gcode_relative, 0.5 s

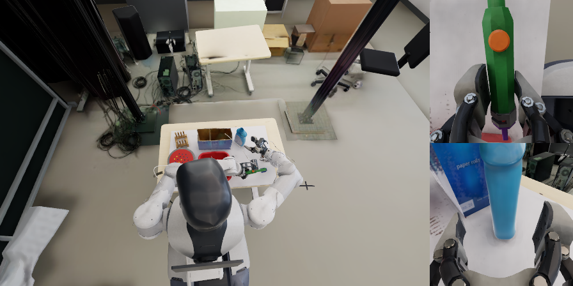R 541 -322 92, 64 77 -1, 77 -64 0, 85. L 307 -280 74, 9 -56 -83, -100 -7 -6, 28. Camera -118 -34 1294, 48 -3 -87, -7 -100 0

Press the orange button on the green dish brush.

T1 G91 G1 X0.2 Y0.2 Z2.0 A0.0 B0.0 C0.0 S86.0
T2 G91 G1 X-1.5 Y6.5 Z-45.5 A0.8 B3.1 C1.9 S0.0
